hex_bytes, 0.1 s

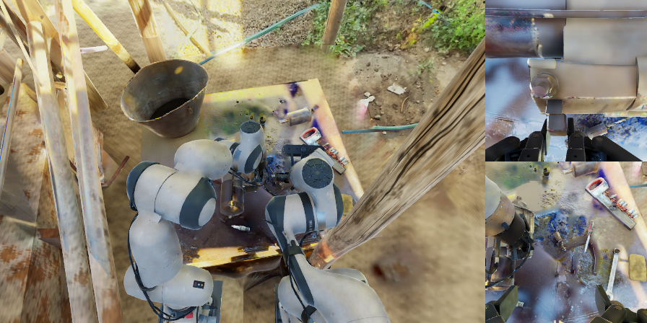R 171 887 492, 3 89 46, 100 -1 -5, 89. L 68 1138 635, 13 99 -2, -2 3 100, 23. Camera 1273, -1 84 54, 100 1 0

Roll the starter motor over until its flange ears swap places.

8008008008008008000007FE80580C800800800FFF
